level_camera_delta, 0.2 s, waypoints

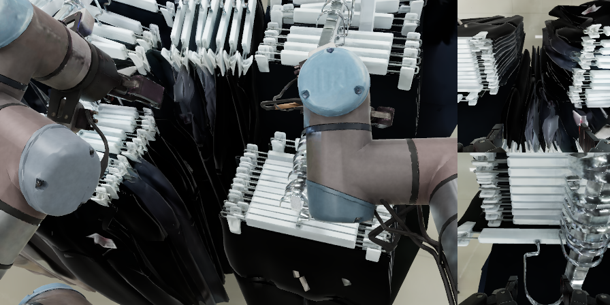R 114 601 520, 19 82 54, -94 0 33, 54. L -240 493 521, 17 88 45, -94 1 34, 88. Camera 1860, -13 78 61, 99 17 0

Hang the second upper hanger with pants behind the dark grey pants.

R495498502501500500490
